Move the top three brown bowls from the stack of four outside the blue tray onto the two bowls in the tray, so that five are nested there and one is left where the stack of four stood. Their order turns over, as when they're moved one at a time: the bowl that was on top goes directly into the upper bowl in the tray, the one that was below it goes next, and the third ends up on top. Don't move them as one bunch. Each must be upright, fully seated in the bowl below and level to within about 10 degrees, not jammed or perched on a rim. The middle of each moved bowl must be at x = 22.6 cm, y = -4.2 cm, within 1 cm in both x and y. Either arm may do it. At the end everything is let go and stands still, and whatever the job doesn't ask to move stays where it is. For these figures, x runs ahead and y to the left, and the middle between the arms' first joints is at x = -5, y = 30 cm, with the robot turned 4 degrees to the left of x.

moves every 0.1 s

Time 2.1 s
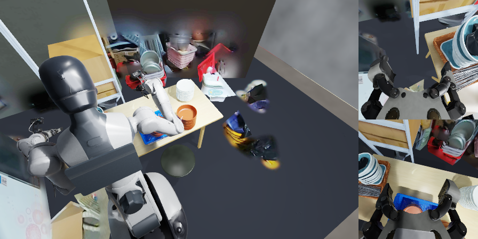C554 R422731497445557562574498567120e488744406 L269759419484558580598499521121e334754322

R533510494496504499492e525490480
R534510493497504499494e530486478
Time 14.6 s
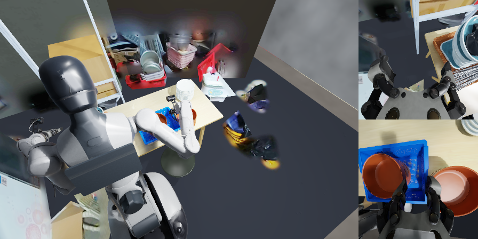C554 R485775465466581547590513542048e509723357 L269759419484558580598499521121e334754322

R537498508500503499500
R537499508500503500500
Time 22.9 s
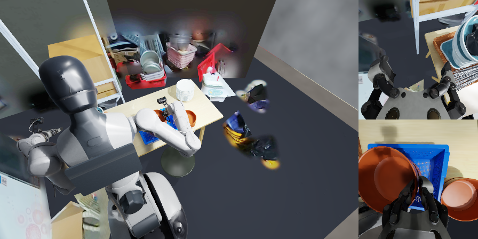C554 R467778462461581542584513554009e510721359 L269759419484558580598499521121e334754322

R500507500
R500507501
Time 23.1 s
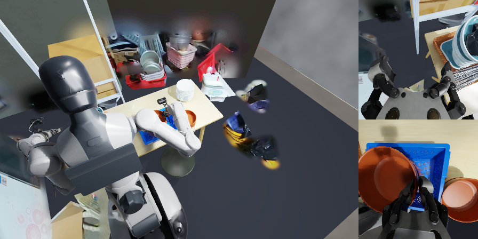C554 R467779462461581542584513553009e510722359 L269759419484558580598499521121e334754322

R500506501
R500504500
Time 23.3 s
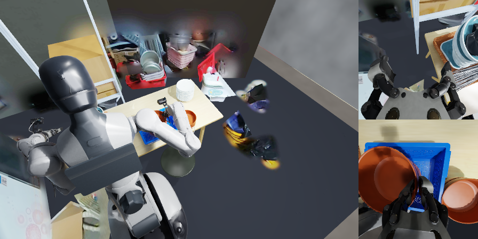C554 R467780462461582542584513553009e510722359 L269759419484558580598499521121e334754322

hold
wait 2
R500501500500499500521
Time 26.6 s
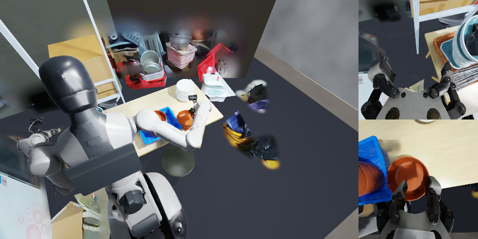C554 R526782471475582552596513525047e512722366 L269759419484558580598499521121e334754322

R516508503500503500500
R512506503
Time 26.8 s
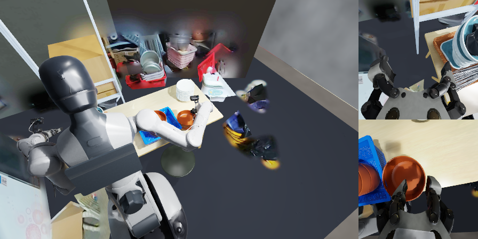C554 R529783472476582553596513523047e512722367 L269759419484558580598499521121e334754322

R508506503
R506506502
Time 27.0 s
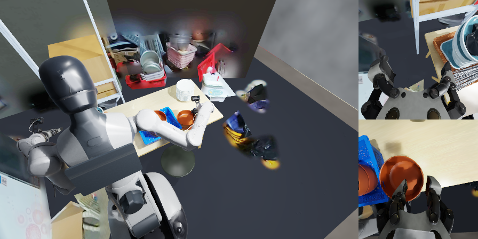C554 R531785472476581553596513523047e513722368 L269759419484558580598499521121e334754322

R504506502
R504505502
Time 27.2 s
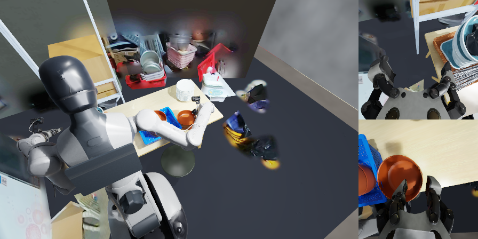C554 R532786472476582553597513523047e513722369 L269759419484558580598499521121e334754322

R503504502
R503504502
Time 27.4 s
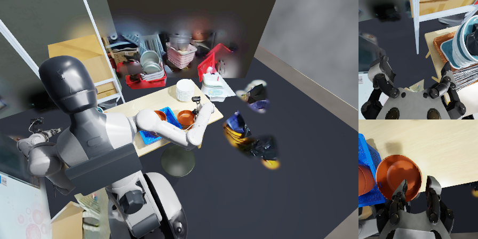C554 R533787472476582553597513523047e513722369 L269759419484558580598499521121e334754322

R503505501
R502503501
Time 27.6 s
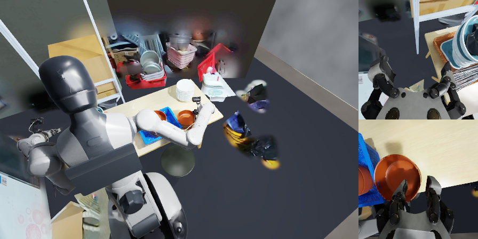C554 R533788472476582553597513523047e513723370 L269759419484558580598499521121e334754322

hold
hold
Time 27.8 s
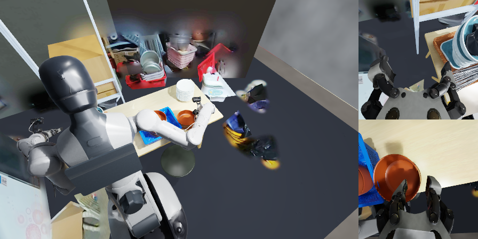C554 R533788472476582553597513523047e513723370 L269759419484558580598499521121e334754322

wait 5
R500511500
R500522500
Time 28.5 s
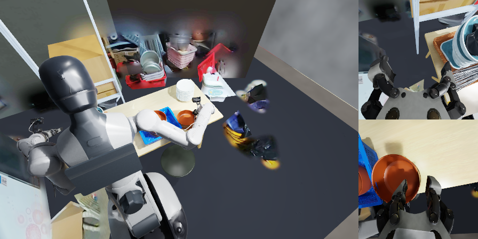C554 R533790473477581553596513523047e512723371 L269759419484558580598499521121e334754322

R499525499499501500495
R499523499500501501495
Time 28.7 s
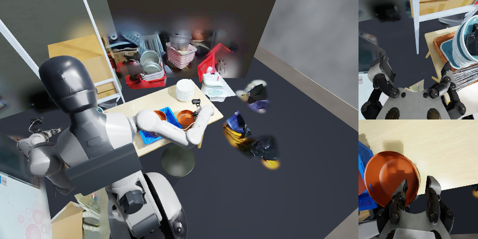C554 R533795473477582553597513523045e512725372 L269759419484558580598499521121e334754322

R499517500500500501488
R500513499499501500490
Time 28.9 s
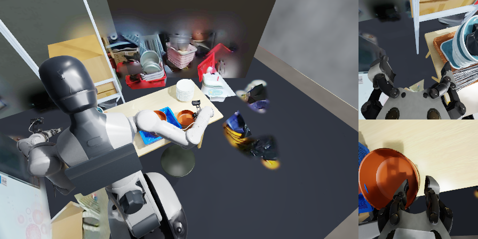C554 R533799472477582553597513522038e511726373 L269759419484558580598499521121e334754322

R500506500500500500460
R500502500500500500464
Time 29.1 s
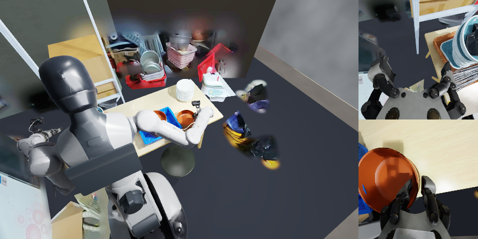C554 R533799473477582553597513523016e511726373 L269759419484558580598499521121e334754322

R501501499500500500478
R500500500500500500491
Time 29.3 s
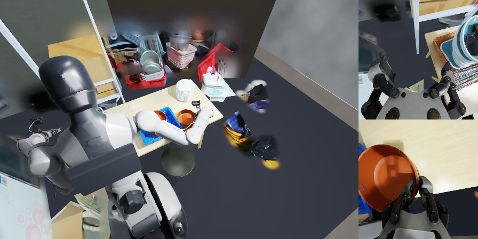C554 R533800473477582553597513523009e511726373 L269759419484558580598499521121e334754322

R500500500500500500491
R500500500500501500491
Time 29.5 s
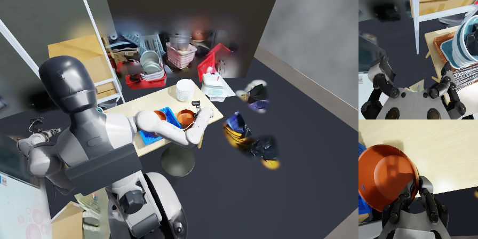C554 R533800473477582553597513523009e511726373 L269759419484558580598499521121e334754322

R500493500
R500486500
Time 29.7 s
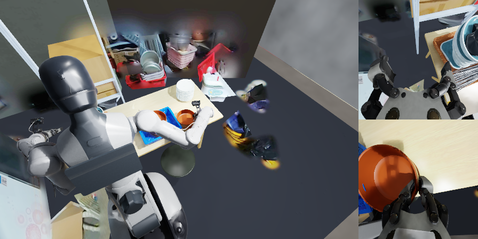C554 R533798472477582553597513522009e511726372 L269759419484558580598499521121e334754322

R500473501
R500465501e508485492
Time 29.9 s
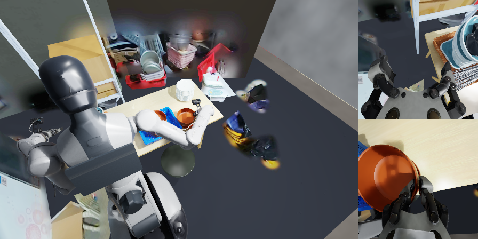C554 R533795472477582552597513522009e512725371 L269759419484558580598499521121e334754322

R500475501e506488494
R501491500
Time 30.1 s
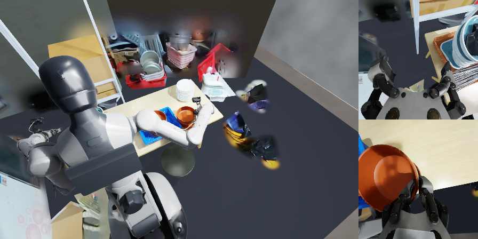C554 R533789473477582553597513522009e513722370 L269759419484558580598499521121e334754322

hold
hold
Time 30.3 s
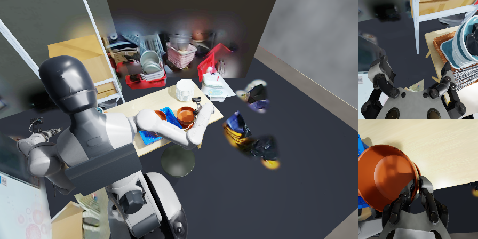C554 R533789472477582553597513522009e513722370 L269759419484558580598499521121e334754322

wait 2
R495486501500498500491
R491474501500495500491
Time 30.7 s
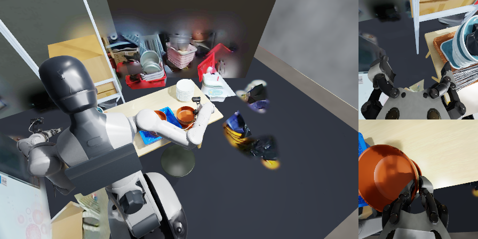C554 R532786472476582552596514524009e514721369 L269759419484558580598499521121e334754322

R489466502501494500491
R489466501501494500491
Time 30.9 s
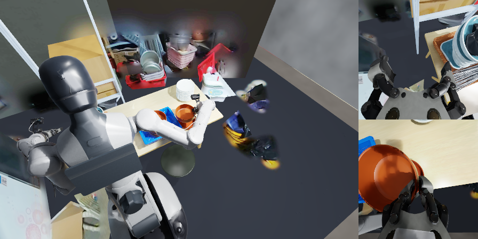C554 R530779473473582551595514527009e515719369 L269759419484558580598499521121e334754322

R487466501500494499491
R485467501500494499491
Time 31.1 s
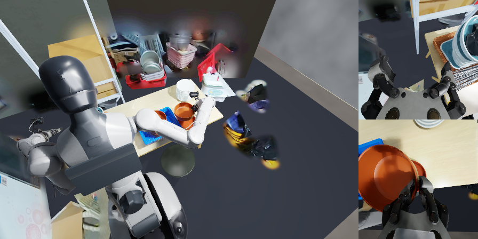C554 R527772473471582550594514531009e516716368 L269759419484558580598499521121e334754322

R482468500501494499491
R481471498501494500491
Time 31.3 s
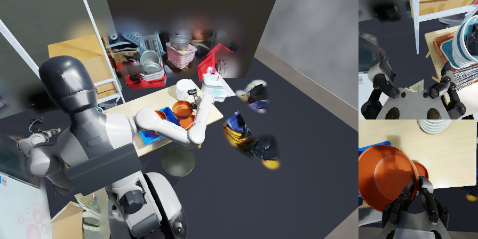C554 R523766473469582549593513536009e516715368 L269759419484558580598499521121e334754322

R476476497500494500491
R472481495500495499491
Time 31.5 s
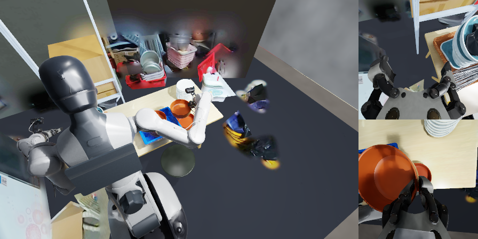C554 R518761472468582548591513539009e516713367 L269759419484558580598499521121e334754322

R467489494500495500491
R466496493500494500491
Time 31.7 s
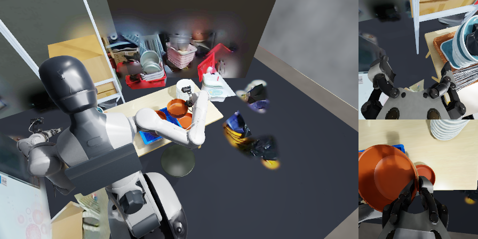C554 R511759471466582547590513542009e516713365 L269759419484558580598499521121e334754322

R465500492500494500491
R464502492500494500491
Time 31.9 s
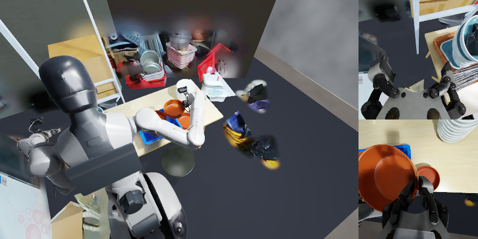C554 R504759470464582545588513546009e516714364 L269759419484558580598499521121e334754322

R464502492500494500492
R464501492500495500491
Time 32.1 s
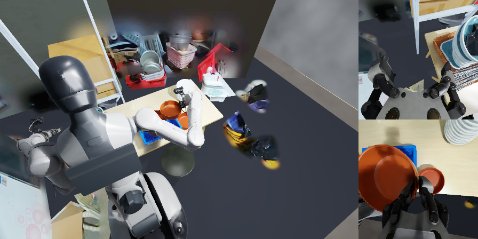C554 R497759469463582544586513549009e515714363 L269759419484558580598499521121e334754322

R464500492500495500491
R464501492500494500491
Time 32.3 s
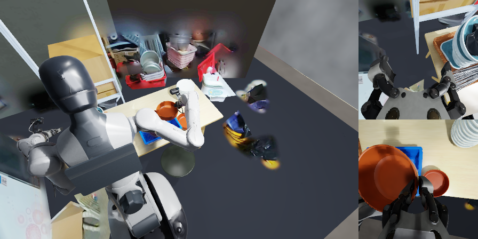C554 R490759468461582543584513552009e515714363 L269759419484558580598499521121e334754322

R464501493500494500491
R464501493500494500491
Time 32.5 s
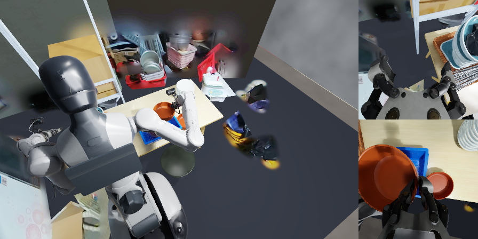C554 R483760466460582541582513555009e515714363 L269759419484558580598499521121e334754322

R464502493500494500491
R464503493500494500491
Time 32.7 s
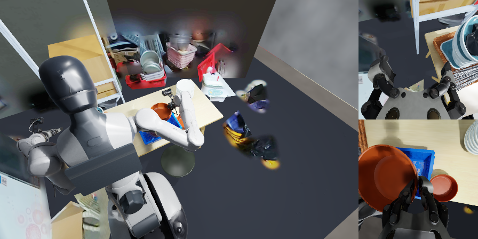C554 R478760465459582540581513558009e515715363 L269759419484558580598499521121e334754322

R477502496500496500491
R482506496
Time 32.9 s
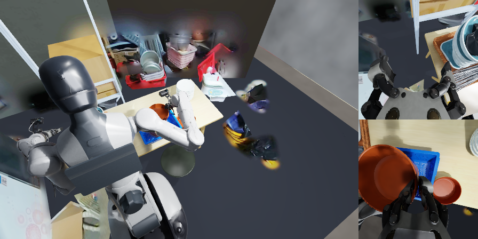C554 R472761464458582538579513560009e515715364 L269759419484558580598499521121e334754322

R482510496
R481510494
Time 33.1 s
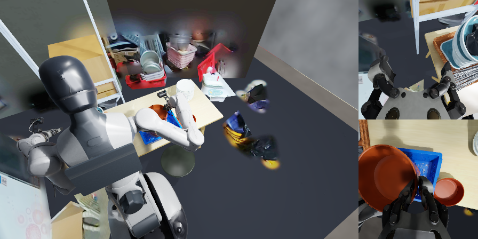C554 R469763464458582538579513560009e515715364 L269759419484558580598499521121e334754322

R489511496
R495512498
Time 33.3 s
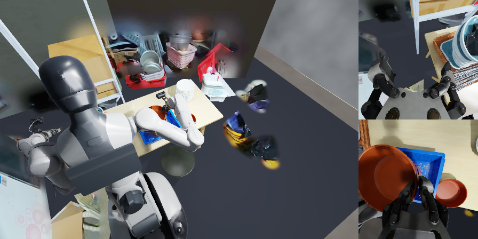C554 R467765463457582538578512561009e515715363 L269759419484558580598499521121e334754322

R498511499
R500510500
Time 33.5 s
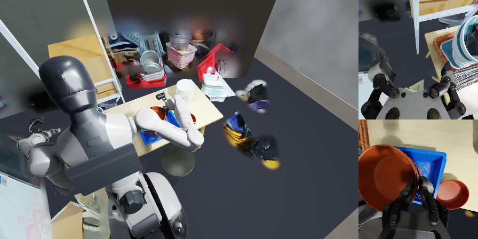C554 R466767463457582538578513561009e515716363 L269759419484558580598499521121e334754322

R500506500
R500505500
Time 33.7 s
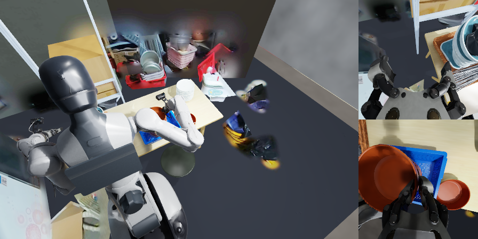C554 R466768463457582538578513561009e515716363 L269759419484558580598499521121e334754322

R500506500
R500507500
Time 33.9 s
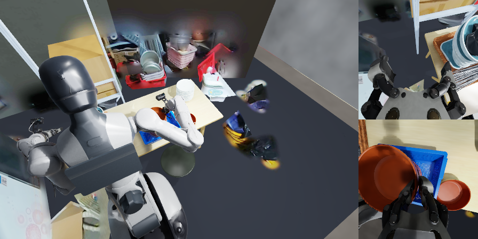C554 R466769463457582538578513561009e514716363 L269759419484558580598499521121e334754322

R500507500
R500506500
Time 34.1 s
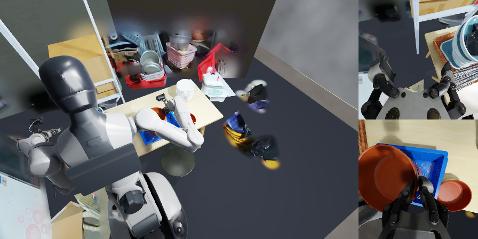C554 R466770463457582538578513561009e514716363 L269759419484558580598499521121e334754322

R501503500
hold
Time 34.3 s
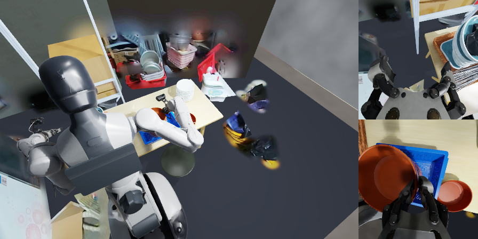C554 R466771463457582538578513561009e514716363 L269759419484558580598499521121e334754322

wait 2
R501501500500500501520
R500501500500500501520
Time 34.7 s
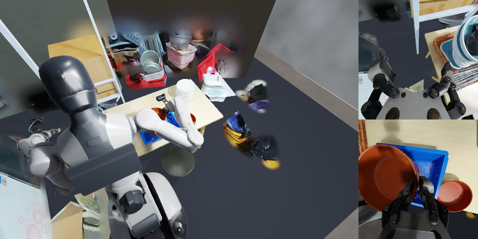C554 R466771463457582538578513561018e514716363 L269759419484558580598499521121e334754322

R500500500500500500517
hold
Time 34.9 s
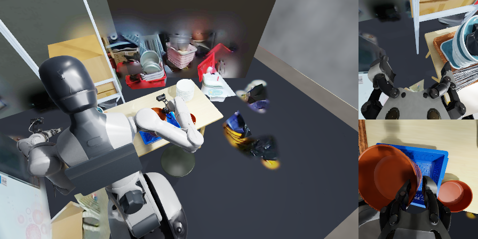C554 R467771463457582538578513561028e514716363 L269759419484558580598499521121e334754322

hold
hold
hold
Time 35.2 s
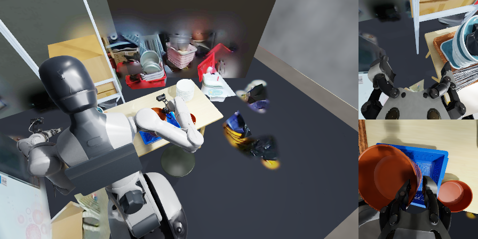C554 R467771463457582538578513561028e514716363 L269759419484558580598499521121e334754322

R500489501500500500520
R501478501500500500520
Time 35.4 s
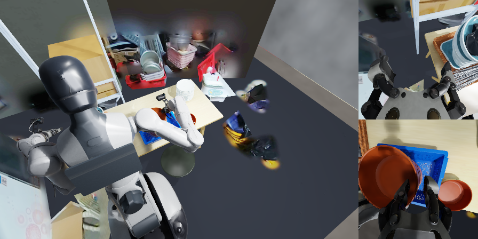C554 R467768463457582538578514561040e514716363 L269759419484558580598499521121e334754322

R504465504501500500525
R506459506501500500515
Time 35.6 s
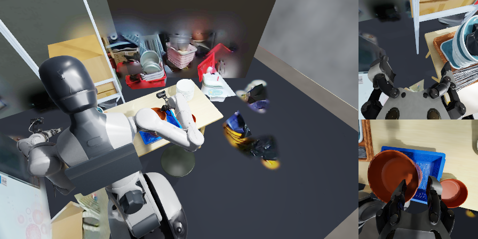C554 R467761463456582537578514560055e515715364 L269759419484558580598499521121e334754322

R509459509502499499520
R510463510501499499514
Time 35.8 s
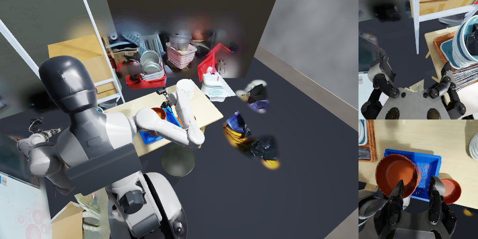C554 R469753465456582537578514561067e516714366 L269759419484558580598499521121e334754322

R507479507501500500509
R504493505
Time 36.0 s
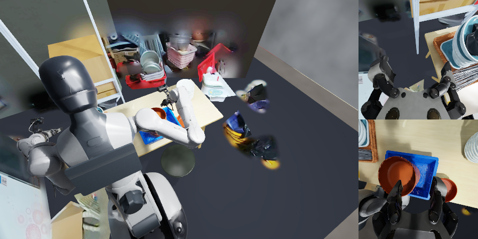C554 R470750466456582538578513561072e517714367 L269759419484558580598499521121e334754322

hold
hold
